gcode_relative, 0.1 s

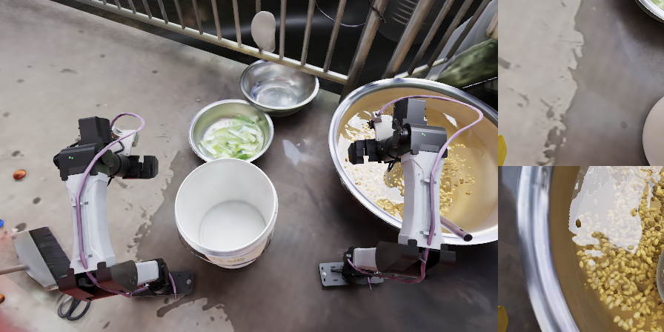R 276 -354 229, 45 0 -89, 2 -100 1, 94. L 273 335 231, 46 -4 -89, -6 -100 1, 94. Camera -146 8 896, 52 0 -85, -5 -100 -3

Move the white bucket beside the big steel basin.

T2 G91 G1 X-5.9 Y-13.1 Z1.2 A-0.2 B-0.8 C-1.5 S94.4
